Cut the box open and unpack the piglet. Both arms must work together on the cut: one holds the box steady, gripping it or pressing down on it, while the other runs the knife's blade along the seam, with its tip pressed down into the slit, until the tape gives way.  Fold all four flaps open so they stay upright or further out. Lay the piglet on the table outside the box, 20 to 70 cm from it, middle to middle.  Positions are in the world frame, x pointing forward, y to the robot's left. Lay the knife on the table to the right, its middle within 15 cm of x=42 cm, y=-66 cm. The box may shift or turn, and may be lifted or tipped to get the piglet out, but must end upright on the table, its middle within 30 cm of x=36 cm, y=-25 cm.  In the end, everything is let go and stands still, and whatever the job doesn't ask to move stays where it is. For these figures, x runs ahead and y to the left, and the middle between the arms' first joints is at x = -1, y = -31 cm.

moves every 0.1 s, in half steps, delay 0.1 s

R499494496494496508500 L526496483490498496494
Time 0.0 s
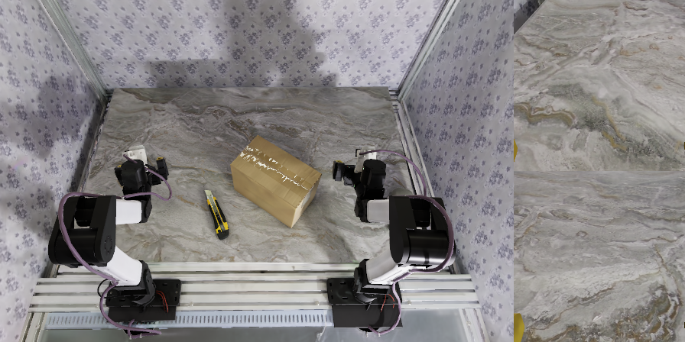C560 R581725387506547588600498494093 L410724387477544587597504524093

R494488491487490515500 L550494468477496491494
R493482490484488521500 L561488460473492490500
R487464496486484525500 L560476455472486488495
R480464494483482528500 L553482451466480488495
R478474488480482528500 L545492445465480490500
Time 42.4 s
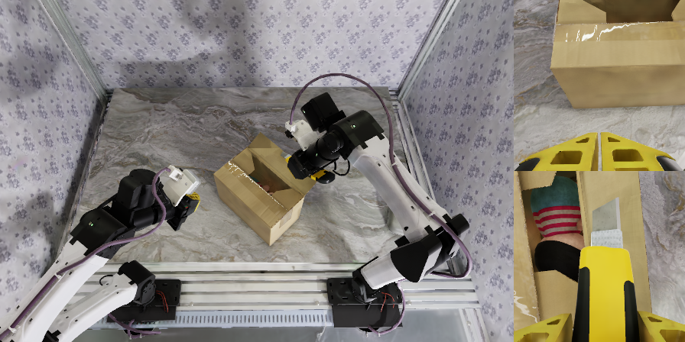C560 R529681356471593523577509564035 L465684337558561554569498427000

R477520497503438489490 L512470519513500490500
R477520500503440489490 L508478514510500493500
R477520500503440489490 L504486510507498496500
R479520501504440487490 L503492506
R479522501504440487490
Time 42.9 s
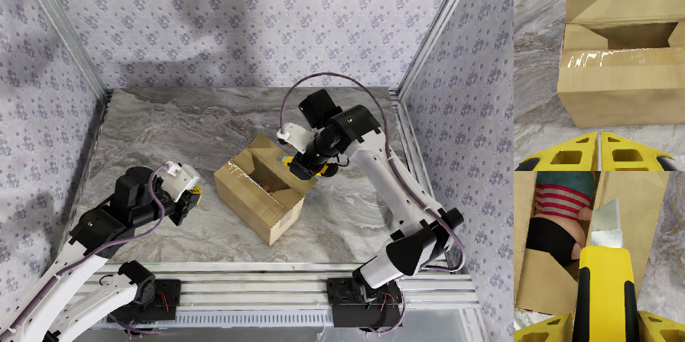C560 R529681356473594520552497585035 L466679340562554557568500427000

R477524503503440486490
R476524504503440486490 L497504500
R474524505504440484490 L497504500
R473526504504442484490 L497504500
R467526504504440484490 L497504500
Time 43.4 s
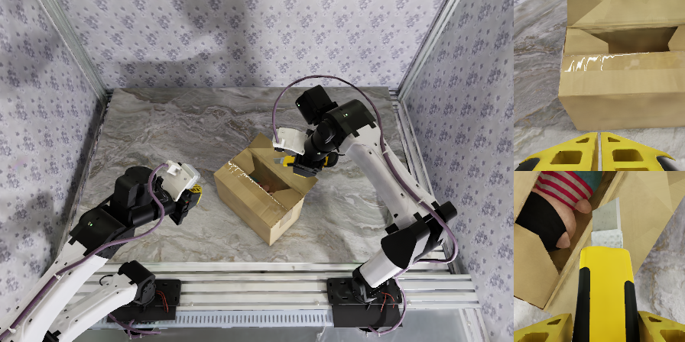C560 R529681359477595520523485596035 L467679340562553558568500427000

R463528502503440486490 L497504500
R466528500499454490490 L497504500
R466528500499456490490 L497504500
R465528501500452489490
R466526500499460490490 L500504500
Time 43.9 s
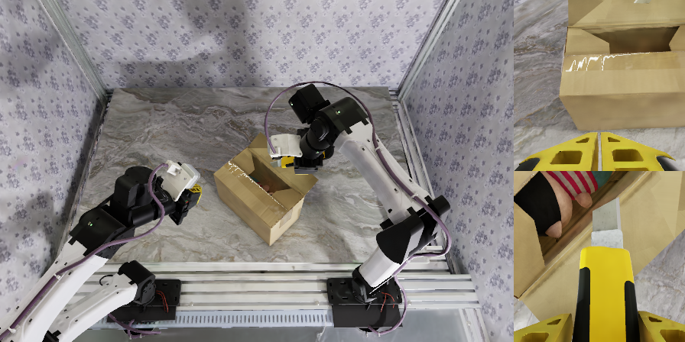C560 R527682361480596521492477597035 L466679340561553558569500427000

R469526497494472494490
R473526493493484498490
R475524491490488501490
R475524491490490501490
R473524490490492501490
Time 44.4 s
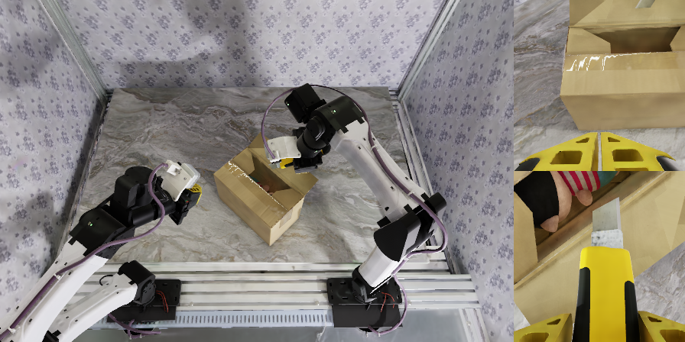C560 R527682362482596521482475595035 L466679340561553559569500428000

R475522491490494501490
R482518493491496503490
R489510494493498504490
R493504496
R497504497
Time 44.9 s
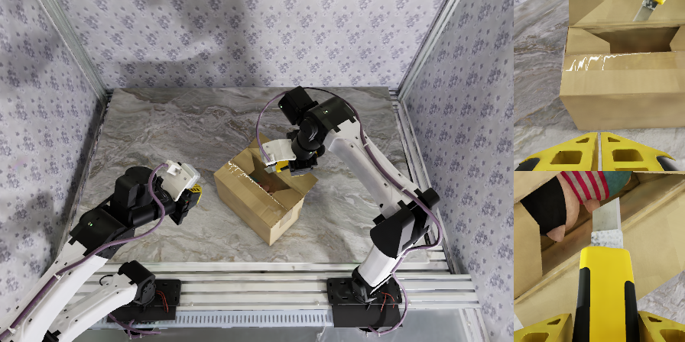C560 R524685361481597517479479596035 L466679340561553558569500428000

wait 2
R503504500
R503504500
R503504500
R503504500
hold
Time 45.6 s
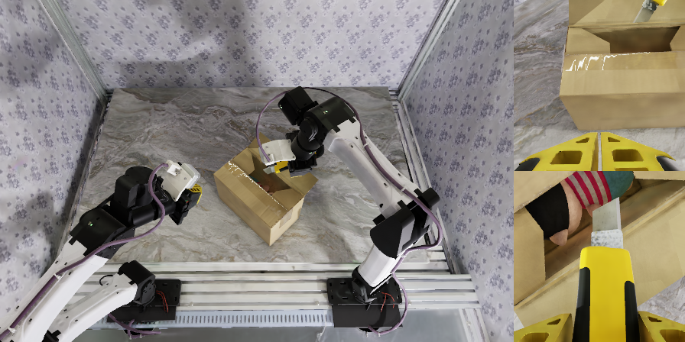C560 R523685360480597516479480596035 L467679340561553558569500428000

hold
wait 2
R496522493
R492544486
R486558483503498500490
R476544487511498506490
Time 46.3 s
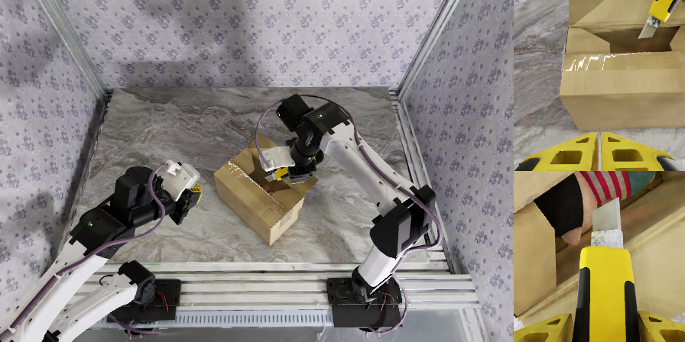C560 R524696357486599507477489597035 L467679340561553558569500428000

R463510488518500513490
R456486487521504513490
R451474481518504510490
R454472475514506509490
R468454481513508507490
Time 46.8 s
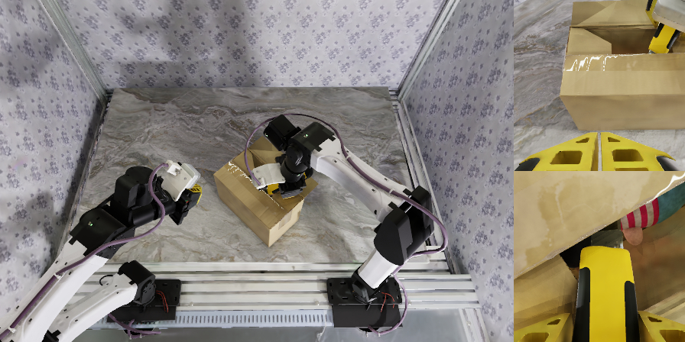C560 R517700350483598509473486595035 L467679340561553558569500428000

R480436491513510507490
R487416498514510506490
R484402496513508507490
R479408481510506504490
R476424467506506500490
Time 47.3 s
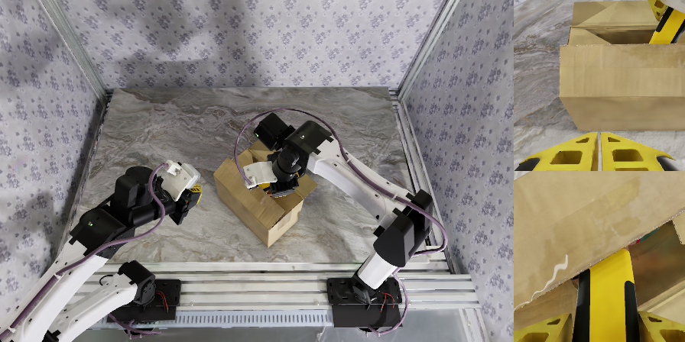C560 R512691349479597515476480595035 L467679340561553558569500428000

R469448454501506496490
R462464450500506494490
R461490449500508497490
R460510453501508499490
R464528460503510500490
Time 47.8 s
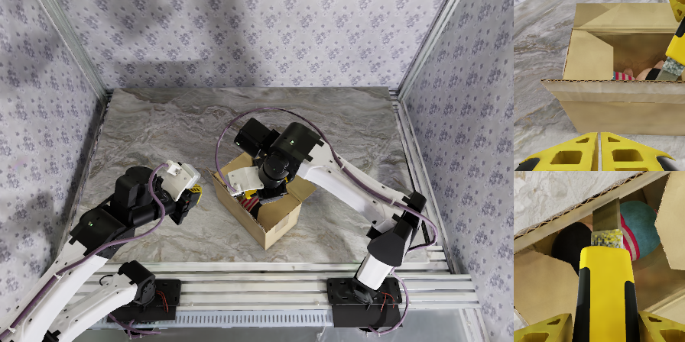C560 R503684340480597514474481595035 L466679340561553558569500428000

R465544464503510500490
R494500503514516500490
R525446537525524497490
R549438567534528498490
R566450579535530493490
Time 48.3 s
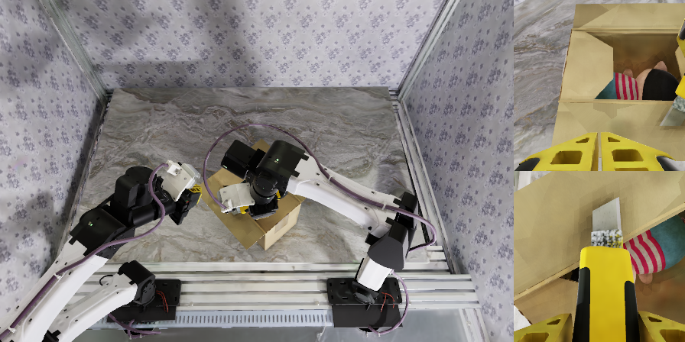C560 R501687337484597518478479595035 L466679340561553558569500428000

R575478572531528489490
R573498566530524490490
R566508562530522493490
R539518554527516499490
R512524547527510505490
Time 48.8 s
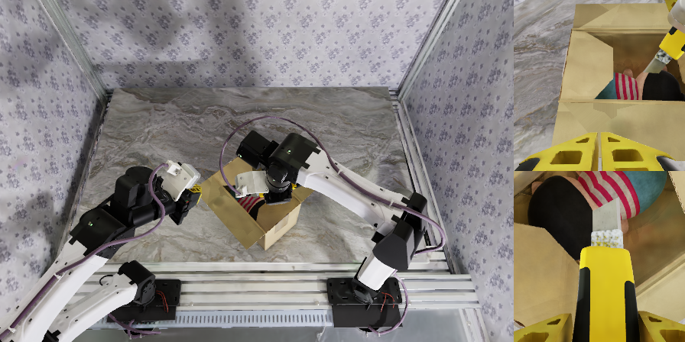C560 R514692345498597526488474596035 L466679340561553558569500428000

R490528541524504510490
R480528539522502512490
R467502549522502512490
R461486555521502510490
R455484560518502507490
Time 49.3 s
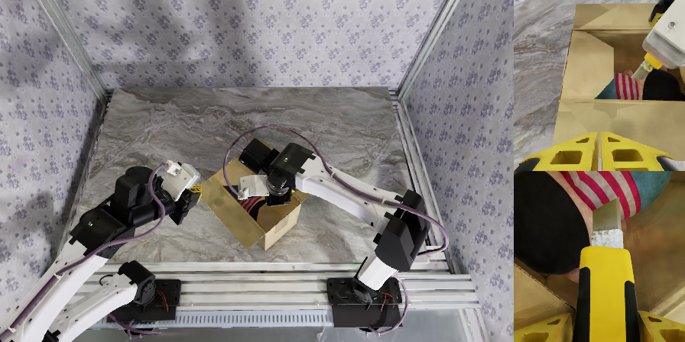C560 R513701349498595530490470595035 L466679340561553558569500428000

R450480566515502507490
R460458559515502507490
R473432546515502507490
R484414535515502507490
R494412525511502506490
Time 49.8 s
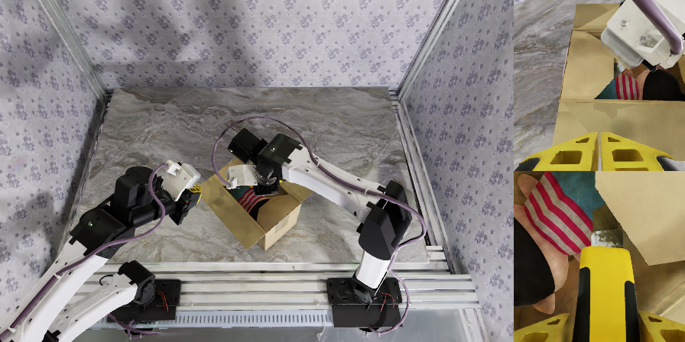C560 R505697357494594534491466594035 L466679340561553558569500428000

R495422527508502506490
R491428531508502509490
R477442542508502509490
R465452550508502509490
R473468538506502506490
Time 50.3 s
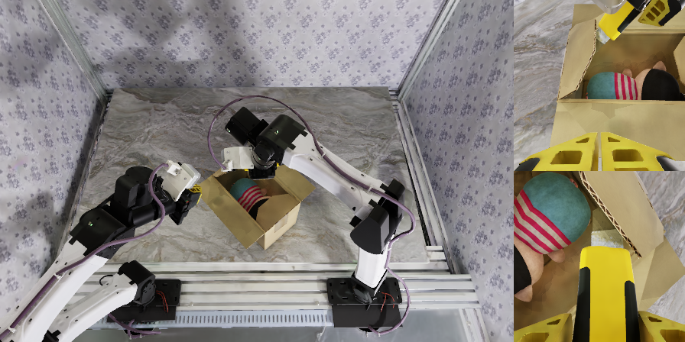C560 R502686363490592537493462592035 L466679340561553558569500428000

R473484538504502504490
R476492535
R471492539507502504490
R480490531507502504490
R484492527507502504490
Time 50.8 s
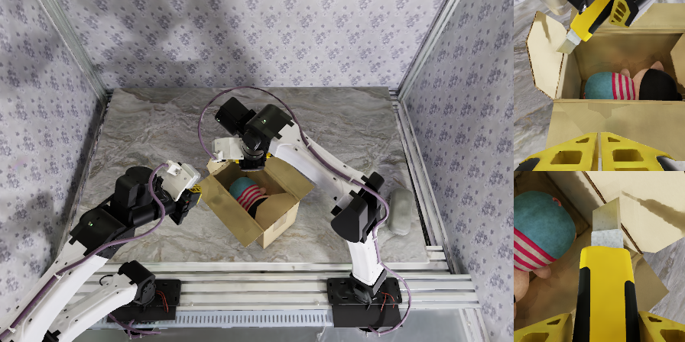C560 R496688368490593536494463593035 L466679340561553558569500428000

R484490527508502506490
R483492528508502506490
R481496529508502506490
R480494531510502507490
R478494532510500507490
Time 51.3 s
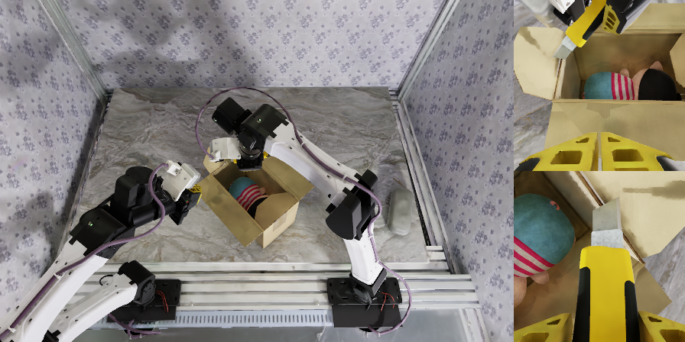C560 R495690370491593535493465593035 L466679340561553558569500428000

R477494534510500507490
R477492531510502507490
R481490527510502507490
R486486522510502507490
R487482521511502509490
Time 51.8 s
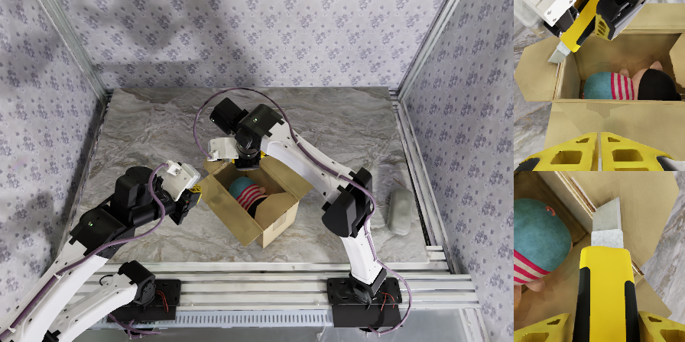C560 R494692371491593535493465593035 L466679340561553558569500428000

R487482521511502509490
R487482521510502507490
R490484518508502506490
R494486514507502504490
R496490510504500504490
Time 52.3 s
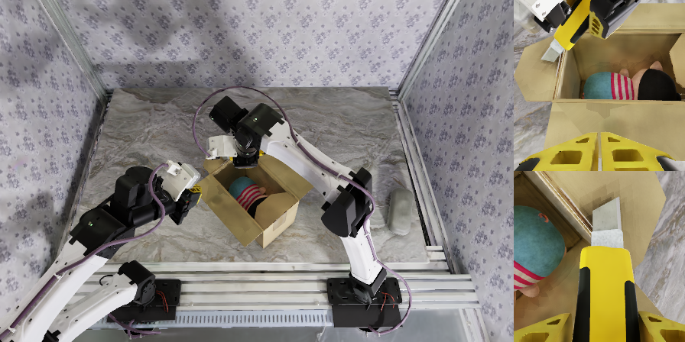C560 R492691373489592537494462592035 L466679340561553558569500428000

R499494504
R500494503
R500496500
R500496500
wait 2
R514472503499504504490
R528446506497506511490
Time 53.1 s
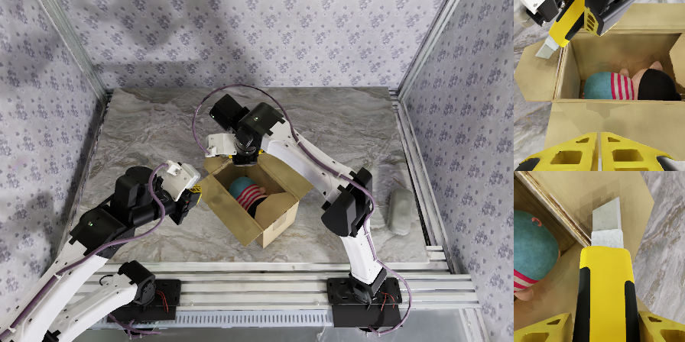C560 R492690374487591538495461592035 L466679340561553558569500428000

R540428506494508514490
R564448502487512515490 L514504500489504500514
R579468495480512517490 L530506502479508498509
R586486488476510518490 L540506500470510498506
R591492484478510524490 L547494496469512494505
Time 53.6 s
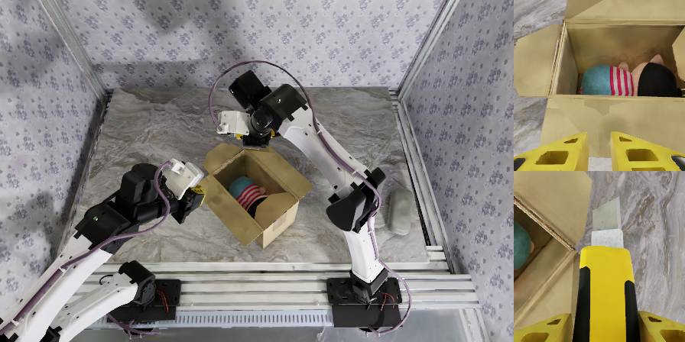C560 R500680382481590540508461592035 L468682341560559554569497428010

R585494481483508528490 L548484492470514490508
R575500488488506534490 L548482489472514488505
R544494496495502530490 L538482488478512488500
R537502503497502531490 L538486488475512488508
R540508506498502533490 L541486488472514491508
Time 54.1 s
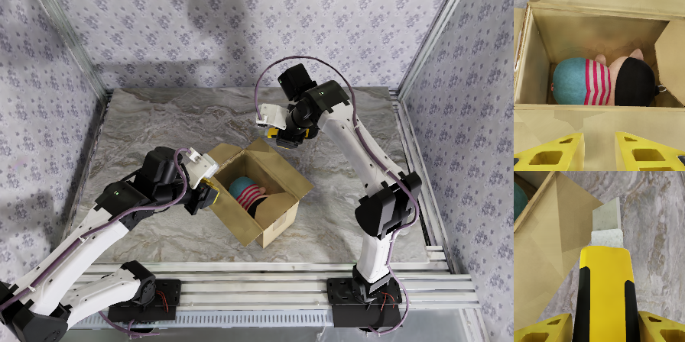C560 R521683384474591533524473593035 L476685342562568538565482426019

R551516503495504535490 L548486489468514490505
R542502503498504530490 L540486489475512491500
R535502505501502530490 L538488485473512490509
R534512503501500530490 L541486485470514490508
R541528499498500530490 L547486488466514491500
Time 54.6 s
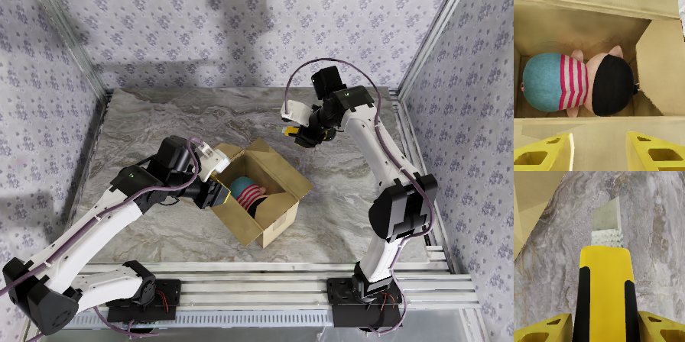C560 R533689387465588531533481592035 L482686343565572525561471427030

R533518499500500525490 L540486486472512491500
R528520500503500525490 L537488483470512493509
R523526500504498524490 L538488482469514491509
R528540498503498525490 L547488485465514490505
R521528499503498523490 L538492485469512491500
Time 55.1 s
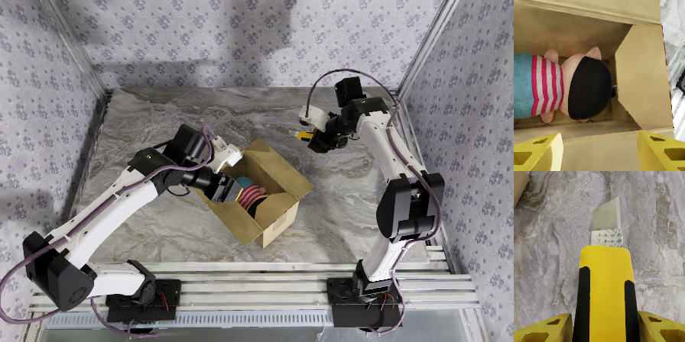C560 R543699389458586530540488591035 L489686344567574510557458429040

R521532502504498521490 L537490481468512493508
R516540502504496521490 L538486482466514491508
R520560500501496521490 L545486484463514491505
R513552496498496518490 L536490482468512493500
R516558502498496518490 L536492479466512494508
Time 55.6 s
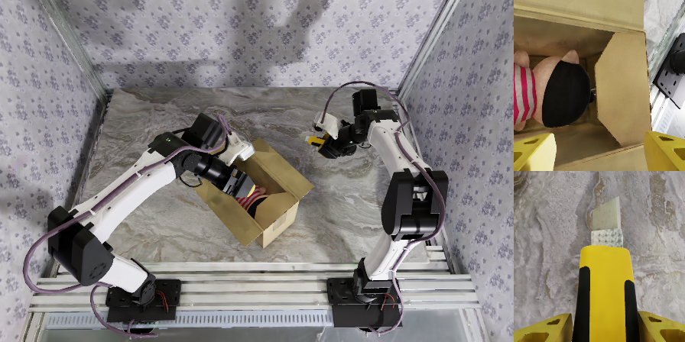C560 R552708391453582532544491589035 L496688345568573494553446434048

R517568503498496518490 L537490478465514492508
R523580500494498520490 L544490482461514491505
R517568497494498517490 L534492481465512492500
R516566496496498518490 L533492479463512494508
R514566497497496520490 L537488478462512492508
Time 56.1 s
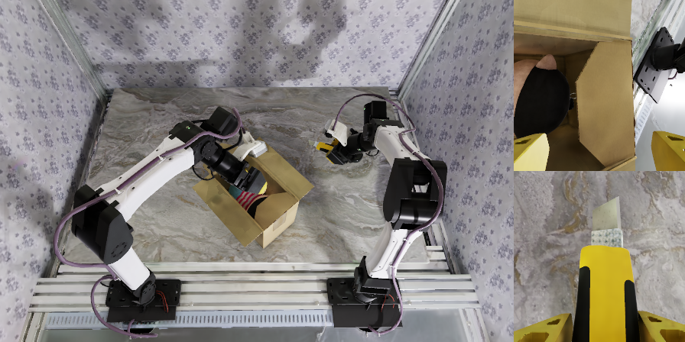C560 R561720394450580533548494588035 L503690345568570480549436441058

R516572496495498521490 L541486479459514492505
R511564492494498520490 L531490478463512494500
R502556487497496517490 L516488476470508495500
R490546487498494516490 L506484475479506495500
R486546486497494514490 L503480477486506494500
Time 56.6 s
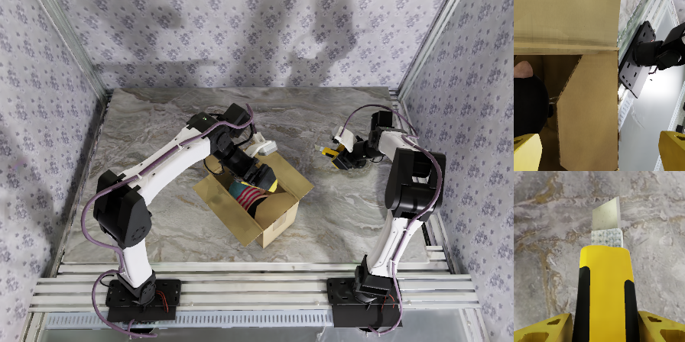C560 R567731396447578533549497587035 L508691345567566467546428449065

R488544481494496514490 L504482482487506493500
R486534480494496514490 L504484484489504494500
R485528479494496514490 L504484484489504494500
R482526479494496514490 L503488489490504496500
R479530476493496513490 L502494490492504497500
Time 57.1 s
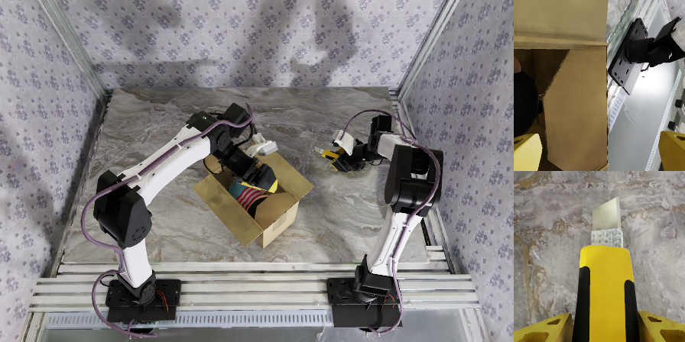C560 R568736397446577534549496587035 L509689344568564464544425451065

R479530473493496513490 L500500494
R479530473493496513490
R481530474493496513490
R481528474493496513490
R481522474493496513490
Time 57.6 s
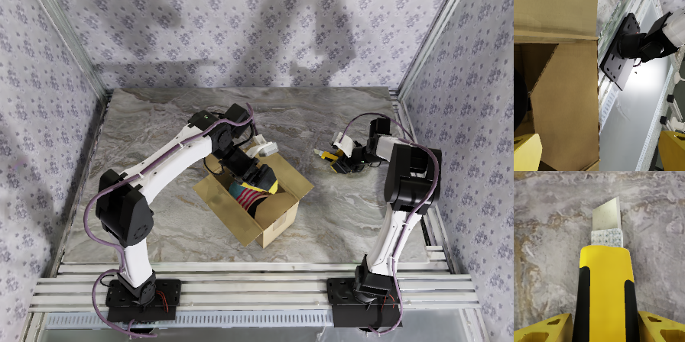C560 R568740397446577534549496587035 L509688342568562461543423453065

R479518473491496514490
R479516473491496514490
R481516471490496513490
R481516471490496513490
R483516474490498510490
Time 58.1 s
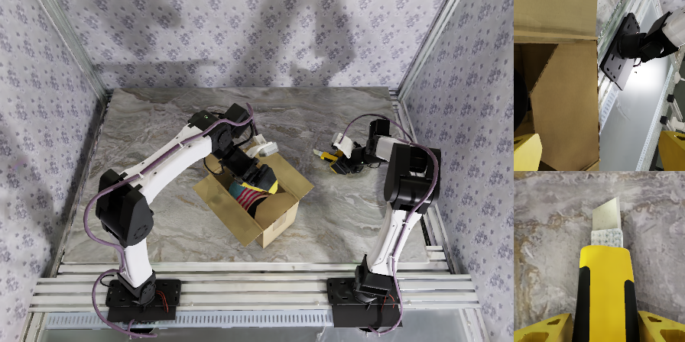C560 R567740397444576534548496587035 L509688342568562461543423453065

R486514477491498508490
R493514482491500503490
R497514486492500500490
R500512489493500498490
R502512490494502497490
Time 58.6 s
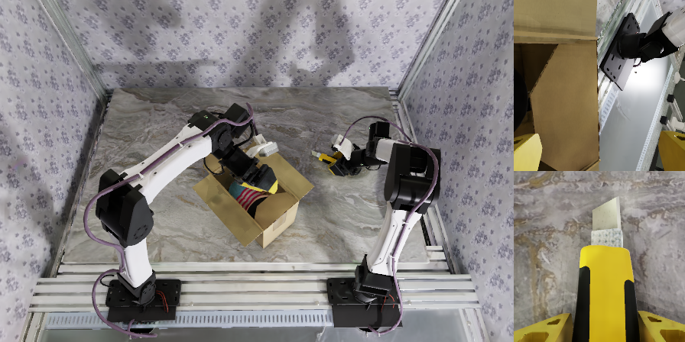C560 R565740395440573533548499588035 L509688342568562461543423453065

R503512492494502497490
R504512490494502497490
R504512490494502497490
R504512490494502497490
R503512492494502497490
R503512492494502497490
R506512492493502496490
R504510490496502496490
R503510492496502496490
R504516490494502497520 L499524499501498501500
R503518492493502496520 L496546496
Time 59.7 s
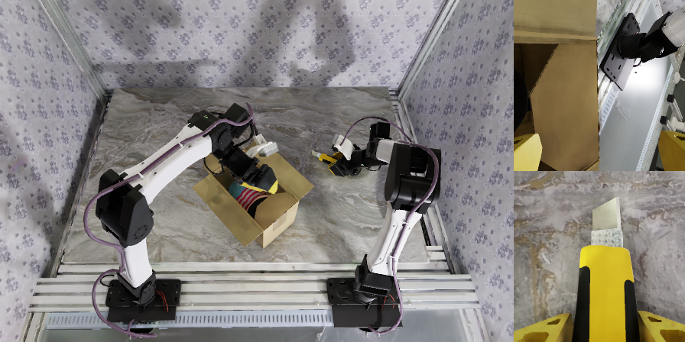C560 R565740395439572534548499588035 L509688342568562461543423453065

R503518492493500496518 L492570491501496501500
R502518490493500496500 L490576490503494500500
R502518490493500496500 L500556489507492496500
R502518490493500496500 L511532486510494493500
R502518490493500496500 L526504478513496490500
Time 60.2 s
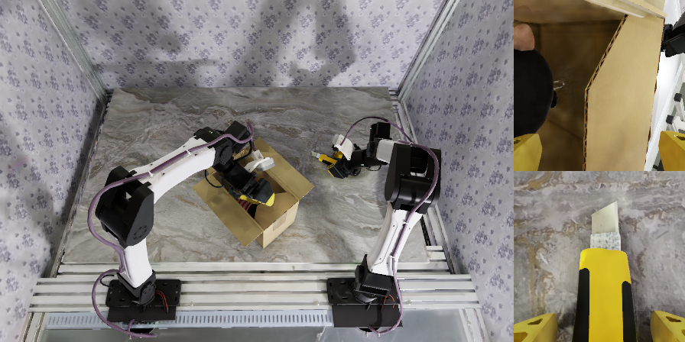C560 R565740396439572534548499588053 L507704340566563458547422458065

R502518490493500496500 L534490469513496490500
R504496487493500496500 L526468475510496493500
R509472486493500496500 L517450486509494494500
R514444483493500496500 L509436497507494496500
R520416480493500496500 L506424500510494496500
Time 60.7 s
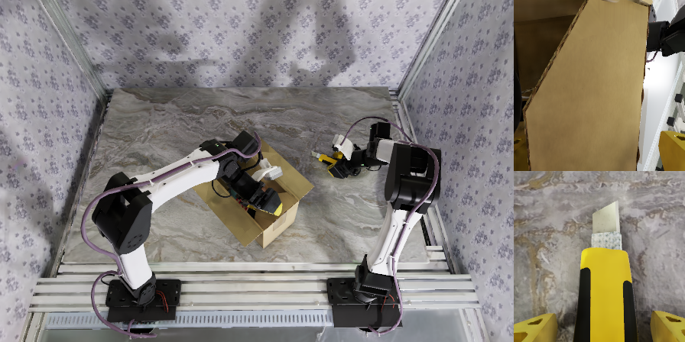C560 R565740395439572533548500588053 L512703334567562459545422456065

R523384483499500496507 L507414493509494497500
R527354493506500497507 L506416477504496499500
R525334509516498499509 L515422463
R515358516518498499505 L507442468
R513368507517496500500 L510448465
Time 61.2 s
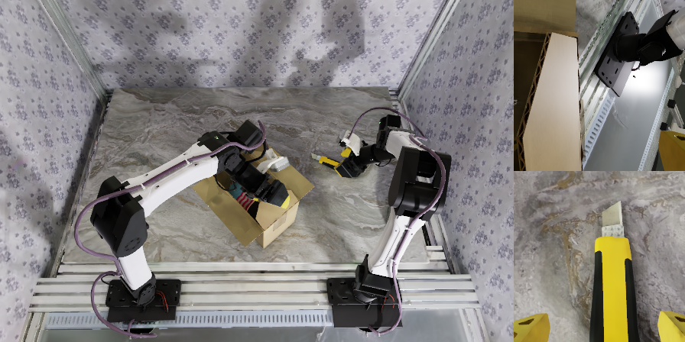C560 R570729390442577527549507587064 L517692334569562462543423453065

R507390502514496500500 L505456473501494501500
R506402506517498500500 L519454462503494500500
R504412513520498500500 L530454448503496497500
R500420514521498499500 L538468441503496497500
R501424518523498500500 L546480444506494494500
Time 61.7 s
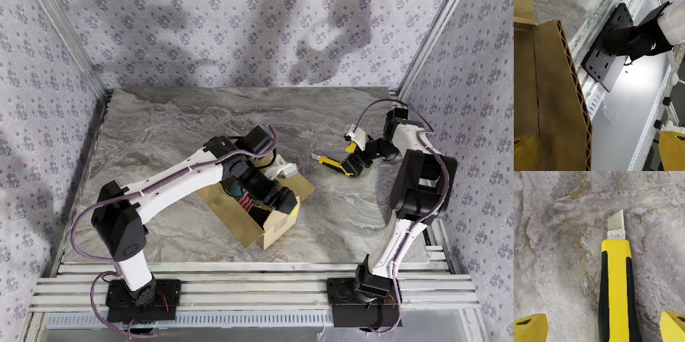C560 R571722388441577524548510587065 L521690326566564460546424455065

R503424523524498499500 L546498455507492490500
R503424523524498499500 L543516461507492490500
R501430521523498500500 L513494496506490492500
R500450514517498500500 L487462532506490492500
R497476506508500503500 L480452539507492490500
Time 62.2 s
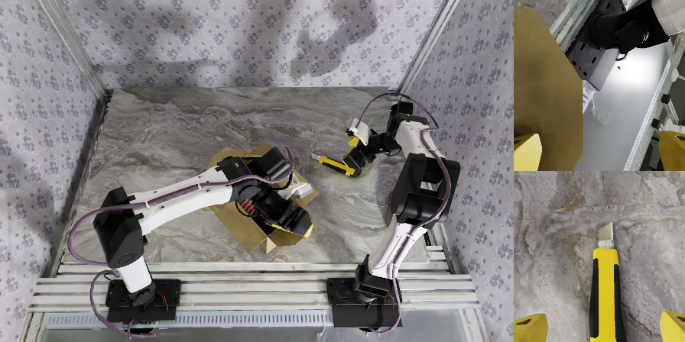C560 R572715391442576530548502588065 L527693316565564459546424455065

R494496500 L481456532519506490500
R494504500 L484468510526526492500
R497504500 L486478500533538493500
R497506500 L486494500535542496500
R499506499 L483514500534544500500
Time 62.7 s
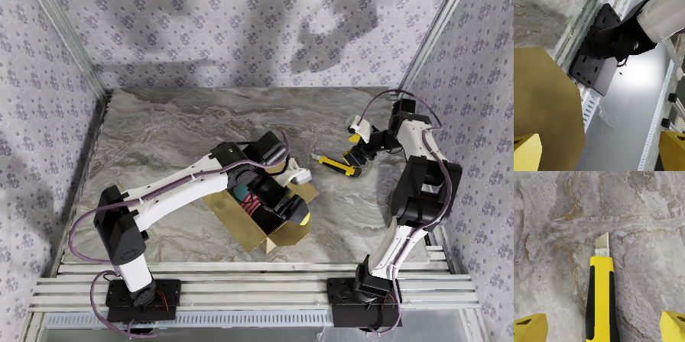C560 R571712391441575532548500588065 L526685322566565461537427442065

R500506500 L480518500535544505500
R500506500 L480516503537544503500
R500506500 L479512501537546503500
R500506500 L477514503538546505496
R500506500 L477516503538546505500
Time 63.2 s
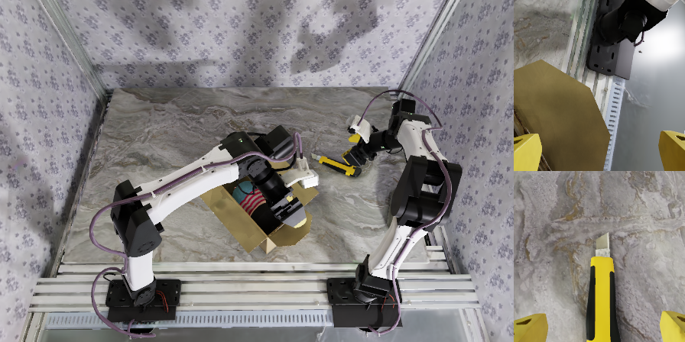C560 R571712391441575531548500588065 L526686324557572459518441421064

R501504501 L475518503537546506500
L472518502537546506500
L472518508537546506500
L469520511535548508500
L466522514537548509500
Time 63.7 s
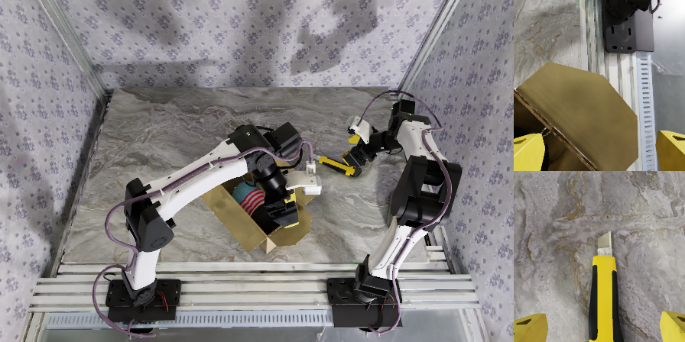C560 R571713391441575531548501588065 L524687326546581463492462408061

L462524518535548510500
L454526522535548510495
L453526529534548512495
L446530539535548513500
L439532549535548516500
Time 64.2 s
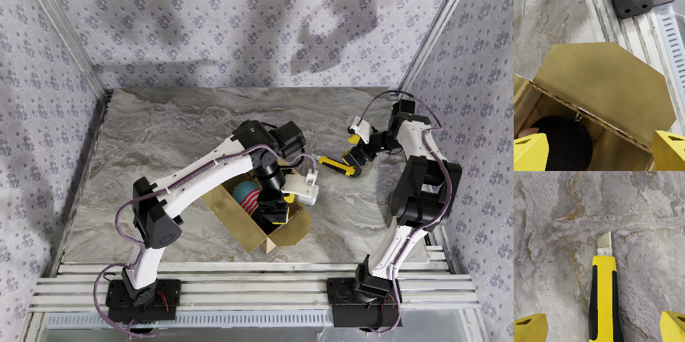C560 R571713391441575531548501588065 L520690329536588469468480407057

L427536563534546517500
L420538570532546519500
L436530552524534516500
L437532544522532517500
L439534537518532519500
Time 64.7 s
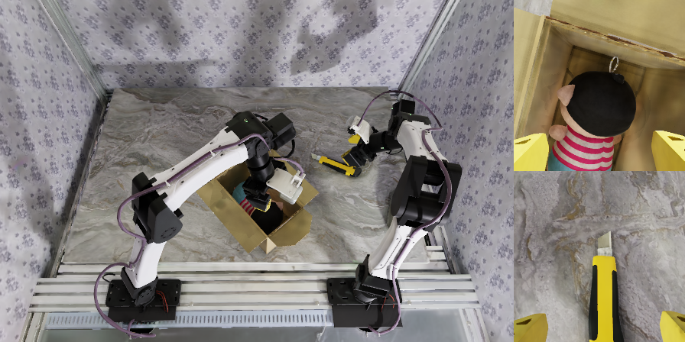C560 R571713391441575531548501588065 L511694341525595480445498417057

L437536539518530519500
L447528529513522516500
L452524525511518514494
L459520521511516511494
L460518522511514511500
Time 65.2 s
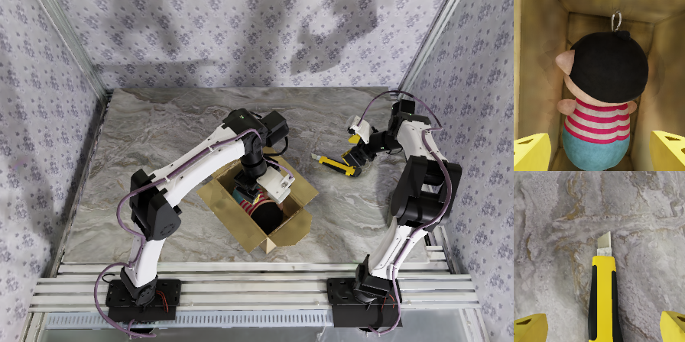C560 R571713391441575531548501588065 L505697346518597485434500425053

L463516522510512510500
L469510522513510507500
L469510519510510507500
L469510519510508507500
L469506519511508506500
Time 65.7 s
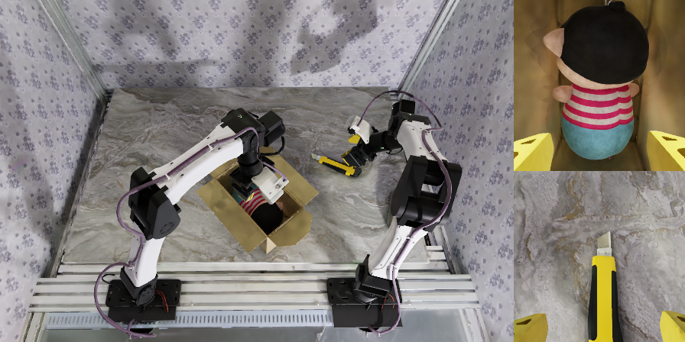C560 R571713391441575531548501588065 L501700349514598487428501431051

L472506517510506504500
L476502510508504506500
L482496507508502503500
L482494504506500503500
L482494504506500503500
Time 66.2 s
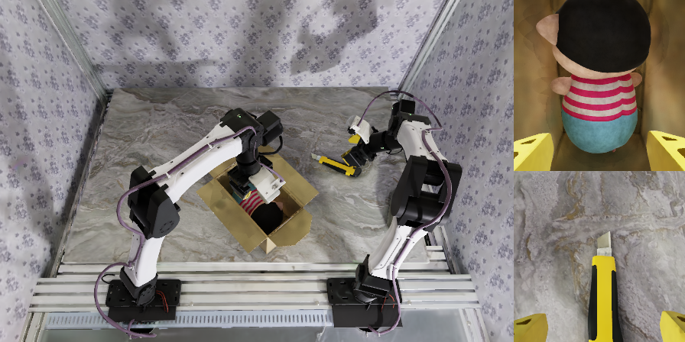C560 R571713391441575531548501588065 L500701351512599488426501433051

L482494504506498503500
L483492503
L489490503
L494490503
L499496501
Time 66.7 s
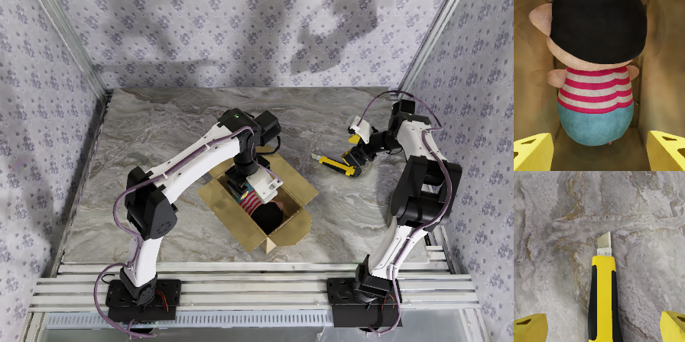C560 R571713391441575531548501588065 L498701351511599491426502433051

hold
hold
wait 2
L513526487493500498500
L524552476489500497500
L526548475487502496500
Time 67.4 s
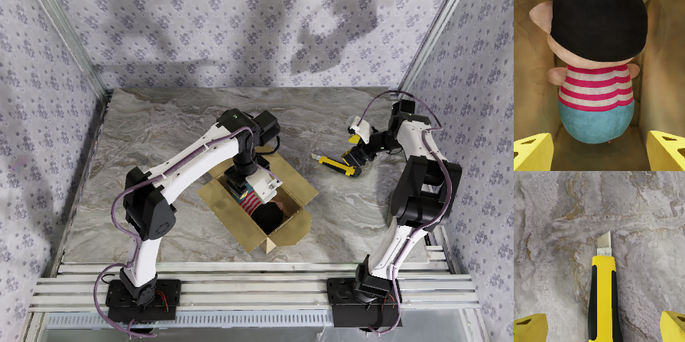C560 R571713391441575531548501588065 L497704351509599490426500433051

L531552478489500491500
L540558478490500490500
L534574478489500491500
L531576483492500491500
L527562488494500491515
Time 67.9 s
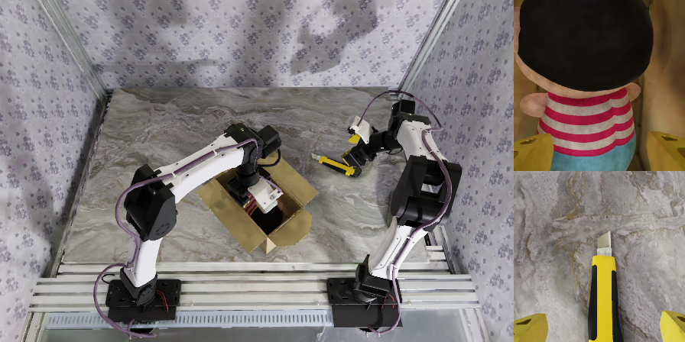C560 R571713391441575531548501588065 L498715349509599486426498433051

L526550492494500491515
L524544490496500493508
L521546488493500496500
L520548486493500496500
L519546488493500496500
